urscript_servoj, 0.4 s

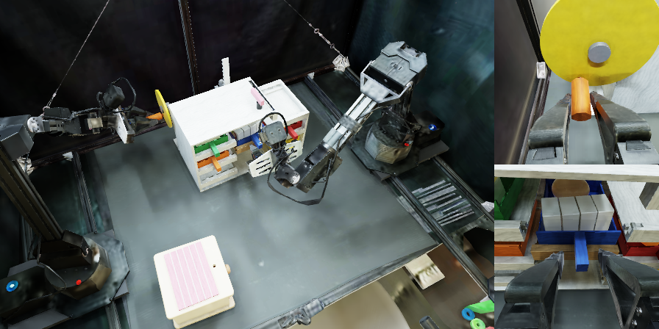R joints 13 22 15 -67 87 128, 105 -69 139, 94 2 -35, 4 -100 4, 36. L joints 74 12 34 89 -61 -46, 333 171 134, 8 -94 -34, -100 -8 -2, 20. Camera -447 227 889, 54 -25 -80, -43 -90 0
servoj([0.2318, 0.3818, 0.2695, -1.1610, 1.5180, 2.2277]) # right
rq_move(122) # right
servoj([1.2856, 0.2139, 0.5949, 1.5595, -1.0636, -0.7984]) # left
rq_move(180) # left

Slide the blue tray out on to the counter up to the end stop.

servoj([0.2269, 0.3435, 0.2316, -1.1655, 1.5418, 2.1720]) # right
rq_move(127) # right
servoj([1.2365, 0.1069, 0.7246, 1.5382, -1.0392, -0.7897]) # left
rq_move(205) # left
